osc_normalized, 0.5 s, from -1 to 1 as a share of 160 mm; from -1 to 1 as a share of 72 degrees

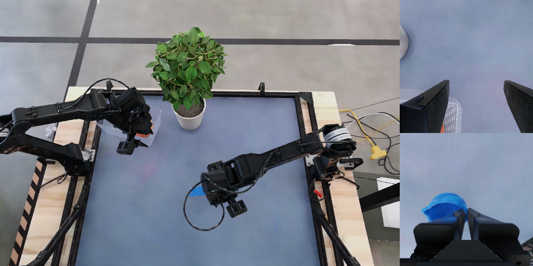R -102 -73 89, -9 23 -97, -90 -43 -2, 3. L 78 188 150, -11 -50 -86, -97 24 -2, 49. Camera -314 1 1035, 43 0 -90, 2 -100 1

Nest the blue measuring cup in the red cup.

[0.316, 0.411, 0.060, 0.077, 0.042, -0.338, 1.00, -0.326, -0.426, -0.051, -0.131, 0.063, -0.033, -0.25]
